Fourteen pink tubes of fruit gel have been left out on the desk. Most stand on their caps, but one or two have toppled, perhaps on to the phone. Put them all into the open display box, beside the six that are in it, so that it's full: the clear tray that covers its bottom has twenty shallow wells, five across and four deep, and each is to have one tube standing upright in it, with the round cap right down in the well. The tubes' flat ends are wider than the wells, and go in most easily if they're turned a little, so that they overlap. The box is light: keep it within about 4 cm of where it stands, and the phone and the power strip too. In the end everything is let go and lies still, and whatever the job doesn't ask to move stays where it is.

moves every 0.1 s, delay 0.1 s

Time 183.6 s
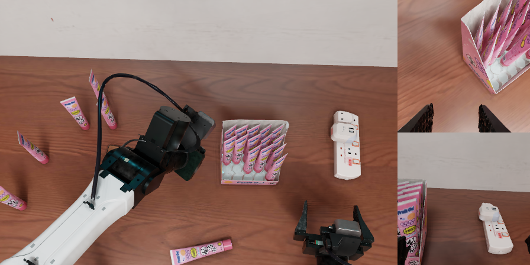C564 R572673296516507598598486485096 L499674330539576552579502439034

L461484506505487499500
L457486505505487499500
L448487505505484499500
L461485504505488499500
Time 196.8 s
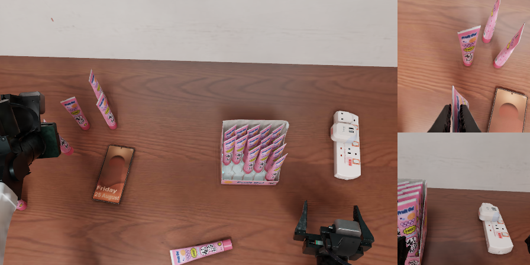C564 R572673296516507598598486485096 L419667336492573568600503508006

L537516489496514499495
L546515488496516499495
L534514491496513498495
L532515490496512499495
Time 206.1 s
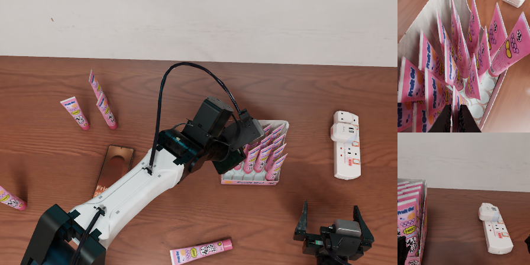C564 R572673296516507598598486485096 L529684333559574531543504410006

L503511500
L503509500
L502508500499500501495
L502509500
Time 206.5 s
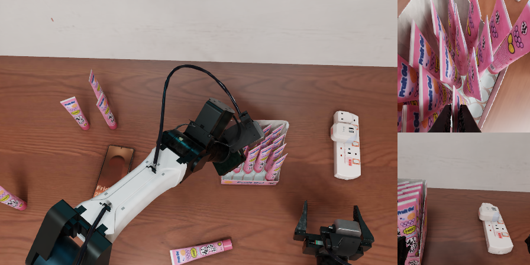C564 R572673296516507598598486485096 L529687333559576529542502409006

L502510500499500502495
L501512499498500502495
L501515499497500503495
L501517499497500503495
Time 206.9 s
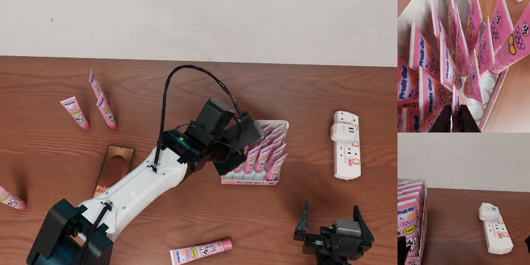C564 R572673296516507598598486485096 L529687333559575529542503409006

L501519499497500504495
L500500500500500500495
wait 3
L500501500500500500515
L500501500500500500515
L500501500500500500511
hold
hold
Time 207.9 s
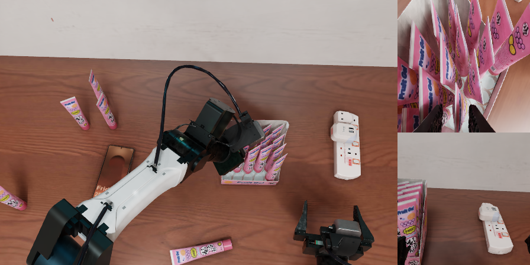C564 R572673296516507598598486485096 L529687333559575530542503409019

hold
L495494497
L491486495
L485473492500499500500
L482458490501498499500
L471445498505492497515
L460441506507487497515
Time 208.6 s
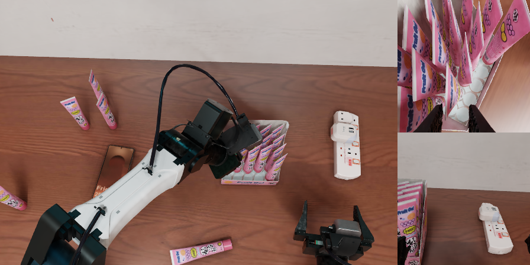C564 R572673296516507598598486485096 L526684330557578527543501410023

L452457513506485498507
L449476516504485499500
L449491517502486500500
L464494512501489501500
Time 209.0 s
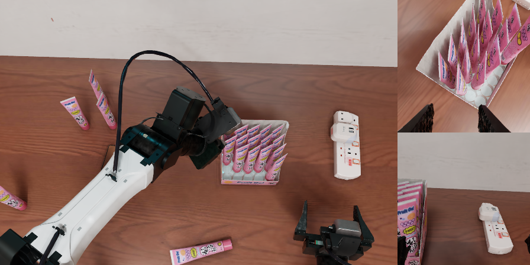C564 R572673296516507598598486485096 L513674334555575537553503415033

L466488513503490500500
L463484514504490499500
L453484517505487499500
L464484513505490499500
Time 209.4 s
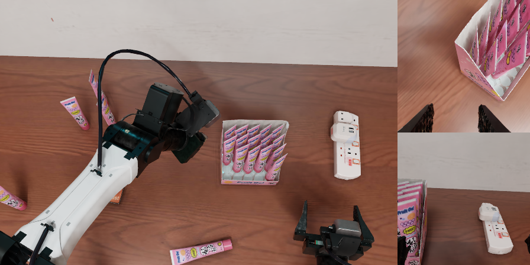C564 R572673296516507598598486485096 L502675339550575542562503421033

L467484511504491499500
L464485512504491499500
L455485516505489499500
L466485511505491499500
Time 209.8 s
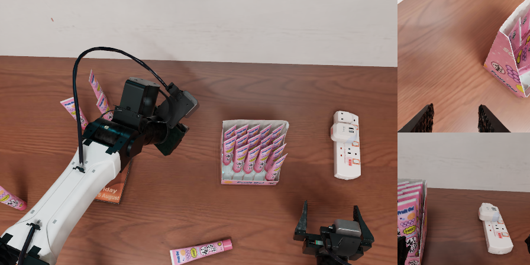C564 R572673296516507598598486485096 L491675344546575548569504428033

L468484510505492499500
L465484510504492500500
L456484514505490500500
L467485510505492500500
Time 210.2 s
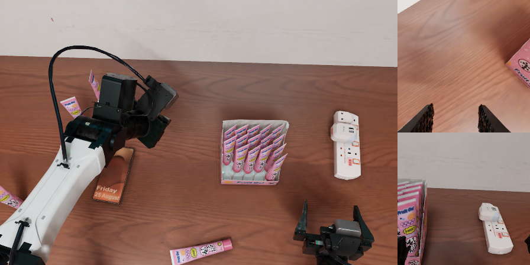C564 R572673296516507598598486485096 L480674349541574553576504435033

L469485511505493500500
L465485511504492500500
L456485515505490500500
L467486512505493500500
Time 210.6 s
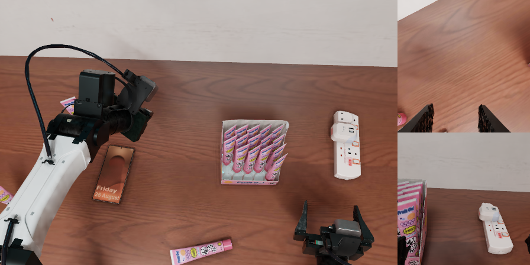C564 R572673296516507598598486485096 L469674353536573558582505443033

L469486514505494500500
L467487516504493500500
L458487520504491500500
L468487518504493500500
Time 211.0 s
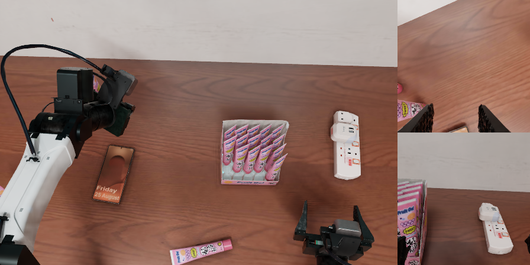C564 R572673296516507598598486485096 L458673357530572562587506451033

L469488518505493500500
L468488519505492500500
L463489520505491500500
L473489515504493500500
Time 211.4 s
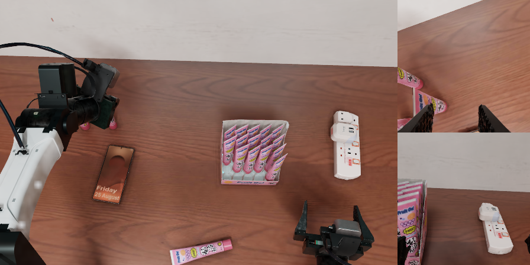C564 R572673296516507598598486485096 L448673361525571566591506458033

L482496512502496500500
L487500512500497499500
L486504512499497499500
L487503511500497499500
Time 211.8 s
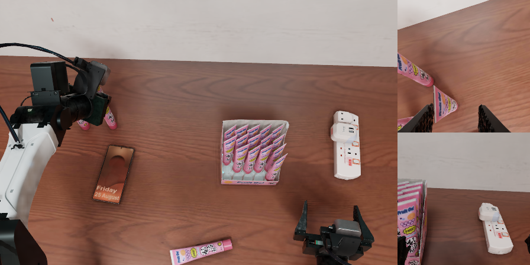C564 R572673296516507598598486485096 L443676364523572565592506462033

L490498509
L492495508501498500500
L492495508
L492497508
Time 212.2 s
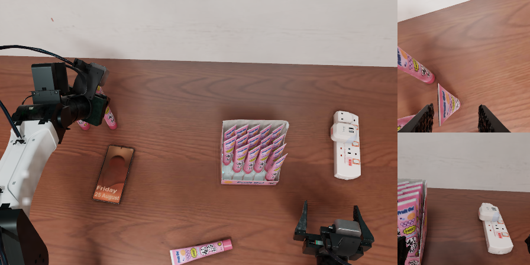C564 R572673296516507598598486485096 L442680365522574564593505462033

L492498508501498500500
L491498508501498500500
L491498508
L491494507
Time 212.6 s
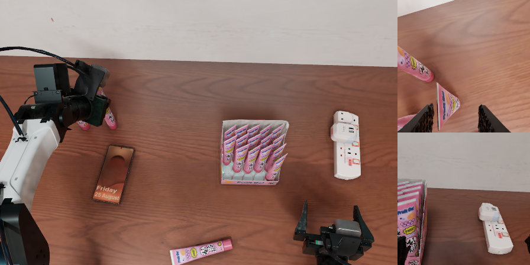C564 R572673296516507598598486485096 L441682365522575562593504463033

L493491507
L494490507
L494490507
L494490506
L494490506
L494490507
L493490507
L494490507
L494490507
L494490507
L494490507
L494490507
L494492505
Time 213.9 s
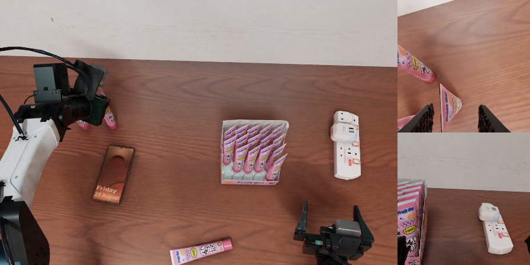C564 R572673296516507598598486485096 L440682366522574563593504463033

L496495503
L498498501
L499498501
L499498501
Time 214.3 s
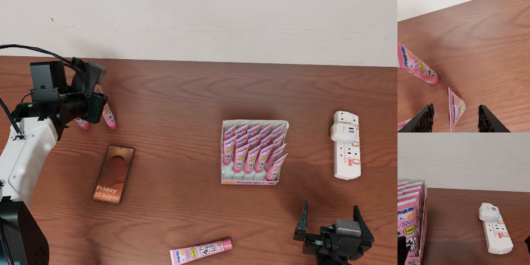C564 R572673296516507598598486485096 L439681367521574564593505464033

L499498501
L499498501
L499498501
L500498501
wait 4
L498505502499500500500
L497511504
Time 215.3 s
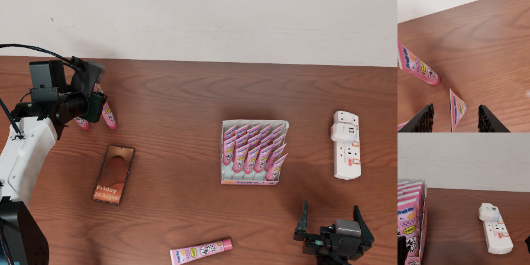C564 R572673296516507598598486485096 L439681367521573565593505464033

L496518504497499499500
L497522502496499499500
L499519501496500499500
L500514500
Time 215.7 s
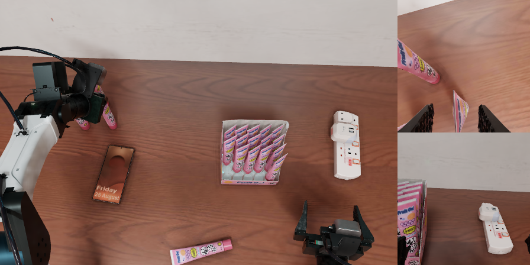C564 R572673296516507598598486485096 L438686369521575562593503464033

L500508500
L500504499
L500504498
L500504498
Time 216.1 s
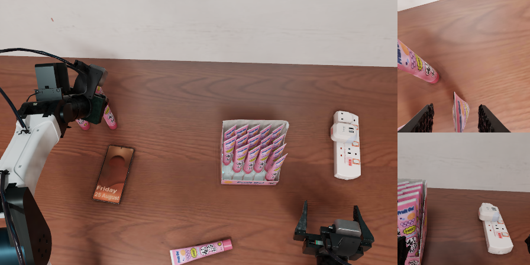C564 R572673296516507598598486485096 L438688369521576562593503464033

L500504498498500499466
L501504498498500499466
L501504498499500500489
L501504498499500500495
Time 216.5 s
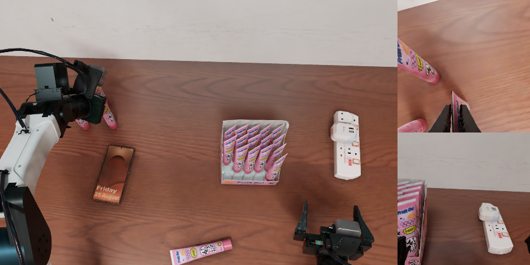C564 R572673296516507598598486485096 L438688369521576562593503465006

L501504498499500500495
L501504498499500500495
L501495497
L502486497
L507472494
L511458494
L513454494
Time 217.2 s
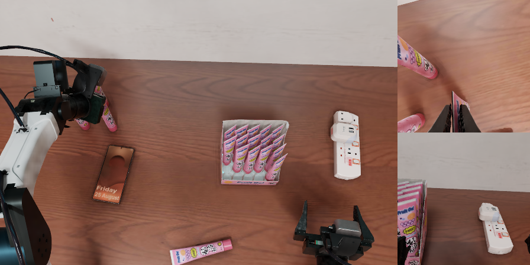C564 R572673296516507598598486485096 L438686368521578559594501465005

L513451495505500501495
L512459496505500501495
L509468497505500501495
L506477497504500502496
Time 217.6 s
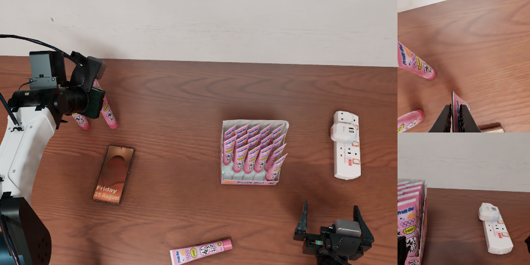C564 R572673296516507598598486485096 L440679367522578559594500465005

L505481496503500502496
L505481496503500502496
L506480496503500502496
L506480496503500502496
L506480496504500501496
L505479497504500501496
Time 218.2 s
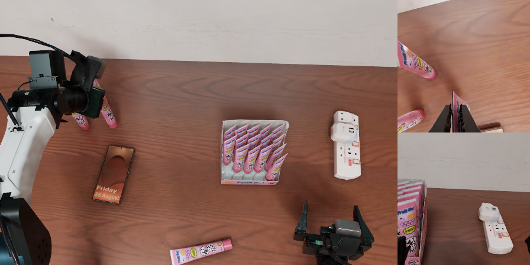C564 R572673296516507598598486485096 L440679367521578559594500465005

L506480496504500501496
L506480497504500502496
L506480497504500502496
L505480497504501502496
L505480496504501501496
L505480497504501501496
L505480497504500501496
L505479497504500501496
L505480496504501501496
L505480496504501501496
L505480497504501501496
L505480497504500501496
L505480497504500501496
L505480496504501501496
L505480496504501502496
L506480497504501502496
L513478492504503501496
L520476487505505501496
L531473479505509501496
L540475472505512501496
L540479471504513501496
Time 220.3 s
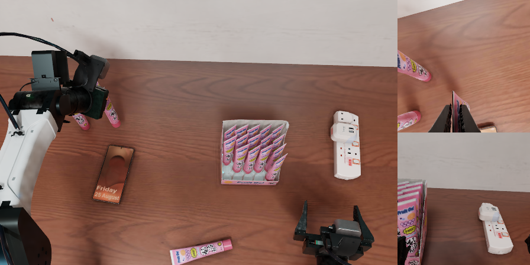C564 R572673296516507598598486485096 L445675364523577560593501462005

L541483470504513500496
L541484469504514500496
L543484468504515500496
L544482468505515500496
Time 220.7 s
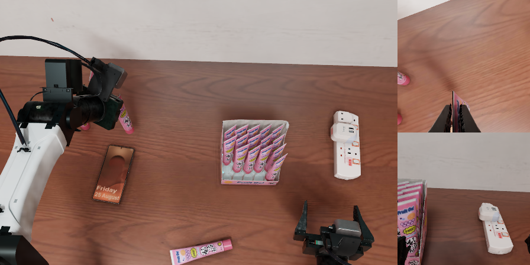C564 R572673296516507598598486485096 L456671356531575558588502452005

L544482467505515500496
L543483467505515500496
L542484467505515500496
L541485467504515500496
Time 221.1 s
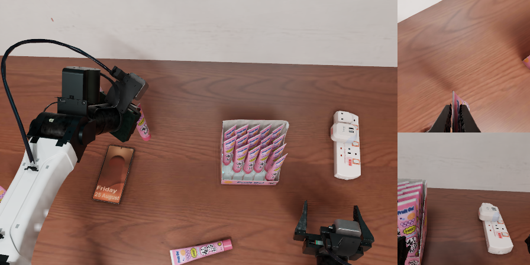C564 R572673296516507598598486485096 L469667348539573556580503440005

L541485467504515500496
L541486466504515500496
L540488464503514500496
L539488463503514500496
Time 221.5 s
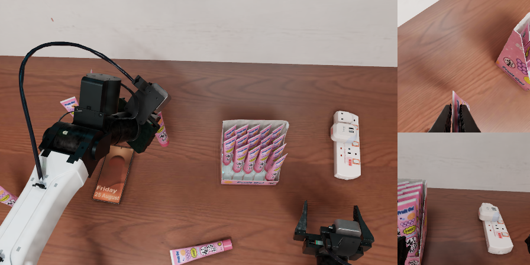C564 R572673296516507598598486485096 L481663341547570553571506430005

L538489463503514500496
L538489464502513501496
L537490464502513501496
L538489473503514501496
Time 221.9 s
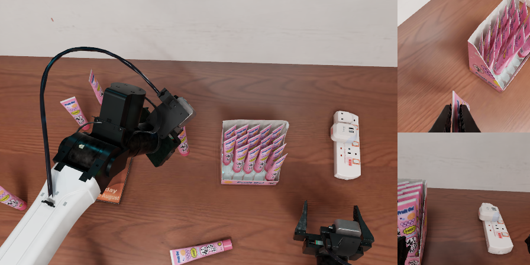C564 R572673296516507598598486485096 L494660332555569548560507421005

L539485483504514500496
L532484490505512500496
L532490499504510500496
L530498503502507501496
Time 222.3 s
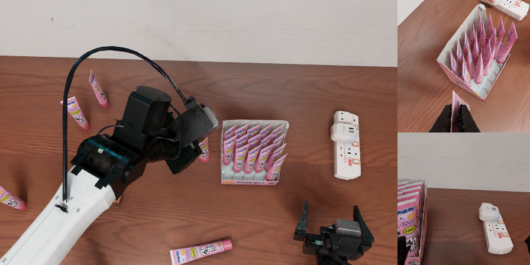C564 R572673296516507598598486485096 L506657327560567543550509414005

L528500504501506501496
L522503502502504501496
L516504500502502500496
L512505498
